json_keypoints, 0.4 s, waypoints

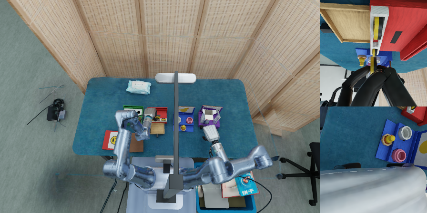R 303 -246 171, 23 44 -87, 89 27 37, 46, tips -10 93 121, -25 129 143, -25 80 84, -39 82 69, -57 80 62. L 441 70 100, 3 -72 -69, 100 7 -4, 9, tips 23 96 107, 54 105 135, 46 80 85, 53 84 62, 67 80 48. Camera -134 30 1366, 47 1 -88, 3 -100 0
{"right": {"points": [275.5, -298.3, 275.2, 274.1, -254.8, 158.6, 332.6, -236.9, 183.2], "thumb": [-9.9, 92.7, 120.9], "index": [-25.2, 128.6, 143.3], "middle": [-24.6, 80.2, 83.5], "ring": [-39.3, 82.2, 69.3], "little": [-56.7, 79.8, 61.6]}, "left": {"points": [437.3, 156.2, 183.2, 455.5, 70.9, 99.5, 426.1, 68.8, 100.5], "thumb": [22.6, 95.8, 107.3], "index": [53.9, 105.4, 134.8], "middle": [46.2, 79.8, 84.6], "ring": [53.2, 84.4, 62.1], "little": [66.8, 80.3, 48.2]}}

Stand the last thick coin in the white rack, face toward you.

{"right": {"points": [275.2, -298.6, 274.9, 270.7, -255.8, 157.1, 335.4, -236.2, 184.3], "thumb": [-9.7, 93.1, 120.3], "index": [-25.2, 127.8, 143.1]}, "left": {"points": [439.4, 156.3, 168.7, 452.2, 71.5, 84.2, 432.2, 70.7, 84.4], "thumb": [22.7, 95.7, 107.5], "index": [53.9, 105.3, 134.8]}}
